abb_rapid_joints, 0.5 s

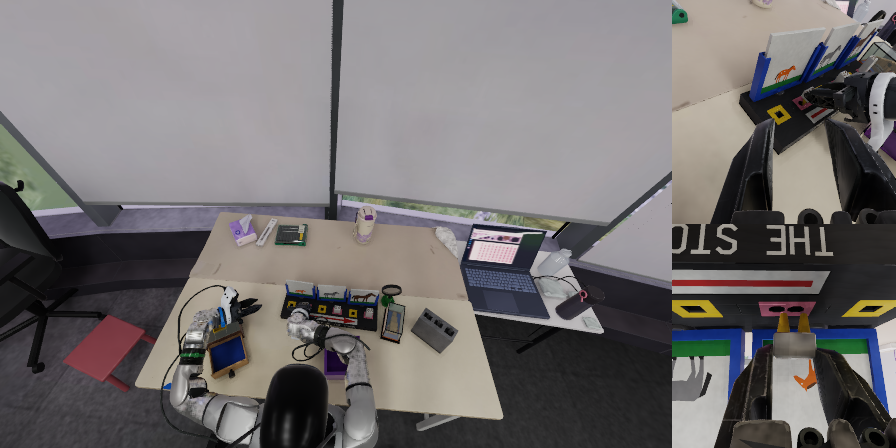R joints -88 -7 93 30 -54 4 63, 388 65 60, 74 -2 -67, 3 100 1, 24. L joints -25 65 4 10 -55 40 -55, 334 217 156, 60 -73 -34, -65 -68 32, 32. Camera -56 -62 1019, 67 3 -74, 8 -100 3
T_ROB_R: MoveAbsJ [-87.8,-7.1,93.3,29.5,-54.3,4.1,63.1], vmax, fine, tool0;
T_ROB_R: g_MoveTo 24.3;
T_ROB_L: MoveAbsJ [-24.7,64.6,4.0,10.5,-55.4,40.4,-55.1], vmax, fine, tool0;
T_ROB_L: g_MoveTo 31.7;

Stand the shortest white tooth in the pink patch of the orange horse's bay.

T_ROB_R: MoveAbsJ [-87.5,-7.1,94.2,30.6,-55.5,4.7,62.7], vmax, fine, tool0;
T_ROB_R: g_MoveTo 0.0;
T_ROB_L: MoveAbsJ [-24.6,64.6,4.0,10.5,-55.5,40.4,-55.1], vmax, fine, tool0;
T_ROB_L: g_MoveTo 31.9;
